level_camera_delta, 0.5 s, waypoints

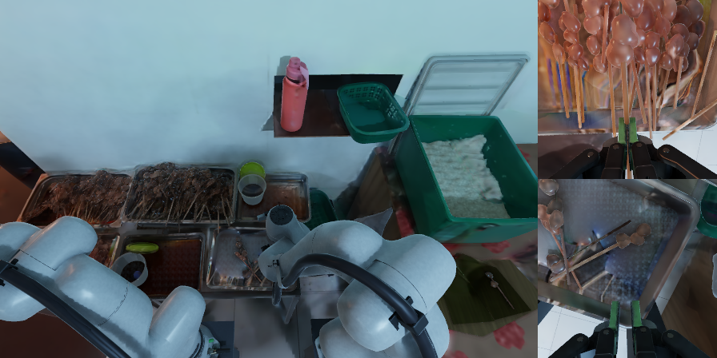R 32 1096 402, -1 100 5, 92 -1 40, 16. L -825 1143 336, -1 100 -3, 100 1 3, 5. Camera 1277, 0 83 56, 100 0 0

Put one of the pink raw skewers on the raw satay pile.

R388576497494502499501 L470565489498500498495
